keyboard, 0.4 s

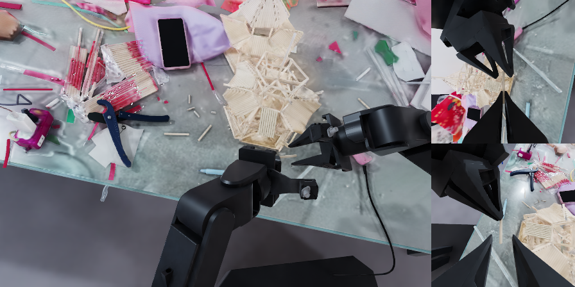R 191 541 238, -72 70 2, -11 -13 99, 35. L 144 537 223, 55 56 62, 8 70 -71, 3. Camera 699, 5 90 43, 100 -5 0

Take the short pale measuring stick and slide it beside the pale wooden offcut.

R> a1 s1 x35 L> a1 x3
